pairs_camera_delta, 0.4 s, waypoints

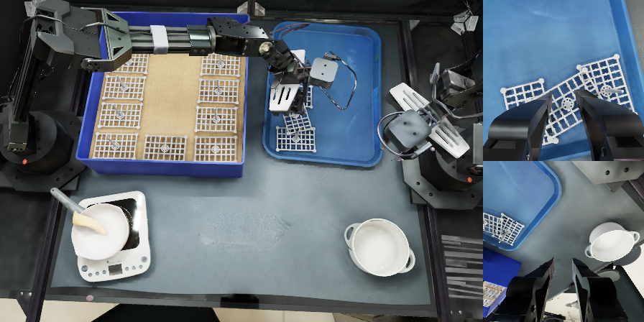R 280 -18 665, -30 51 81, 59 76 -26, 23. L 143 -131 833, 45 41 79, -30 91 -30, 23. Camera 813, 0 -32 -95

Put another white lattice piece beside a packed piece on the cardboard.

R: position x=-1 y=+0 z=-1 rotation rx=+0.1 ry=+0.2 rz=+0.1 grip=+1 | L: position x=-5 y=+5 z=+12 rotation rx=-0.4 ry=-1.2 rz=+0.8 grip=-9
